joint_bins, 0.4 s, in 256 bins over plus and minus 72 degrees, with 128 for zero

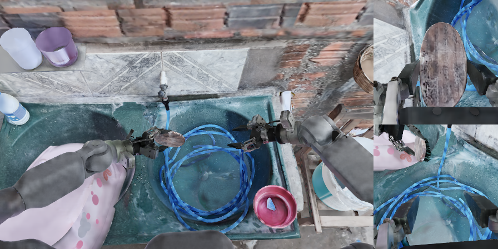R joints 73 19 -114 101 81 -15 -48, 481 -167 167, 22 79 -58, 92 -36 -14, 69. L joints 117 35 -67 -112 -28 -13 7, 507 71 120, 42 -74 -53, -64 18 -75, 64. Camera 56 -2 1124, 45 0 -89, -3 -100 -2

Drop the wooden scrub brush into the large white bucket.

128 128 128 128 128 128 128 203 137 141 125 127 162 137 101 67
